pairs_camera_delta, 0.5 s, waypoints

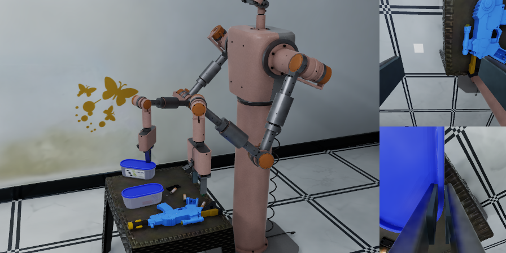R -206 167 2089, 0 94 34, 28 -33 90, 6. L 34 211 1519, 1 93 36, -33 -33 88, 78. Camera 941, 0 -94 -34

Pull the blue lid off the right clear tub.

R: position x=+35 y=-4 z=-33 rotation rx=+0.2 ry=+4.8 rz=+1.9 grip=-6
